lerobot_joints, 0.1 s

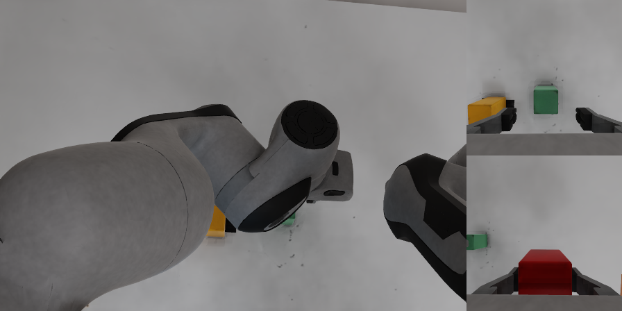R joints -8 -12 -12 -157 -4 145 29, 370 -373 168, 0 0 -100, 0 -100 0, 48. L joints -39 21 -6 -127 4 147 -2, 395 -136 97, 0 1 -100, 0 -100 -1, 77. Camera 140 -59 898, 38 2 -93, 5 -100 0
{"right_j1.pos": -7.6, "right_j2.pos": -11.9, "right_j3.pos": -11.8, "right_j4.pos": -157.2, "right_j5.pos": -3.9, "right_j6.pos": 145.4, "right_j7.pos": 29.1, "right_grip.pos": 61, "left_j1.pos": -38.7, "left_j2.pos": 20.8, "left_j3.pos": -5.8, "left_j4.pos": -126.6, "left_j5.pos": 4.0, "left_j6.pos": 146.9, "left_j7.pos": -2.4, "left_grip.pos": 98}

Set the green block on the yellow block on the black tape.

{"right_j1.pos": -7.6, "right_j2.pos": -11.9, "right_j3.pos": -11.8, "right_j4.pos": -157.2, "right_j5.pos": -3.9, "right_j6.pos": 145.4, "right_j7.pos": 29.1, "right_grip.pos": 5, "left_j1.pos": -38.8, "left_j2.pos": 26.4, "left_j3.pos": -5.3, "left_j4.pos": -125.0, "left_j5.pos": 5.1, "left_j6.pos": 151.1, "left_j7.pos": -3.0, "left_grip.pos": 100}
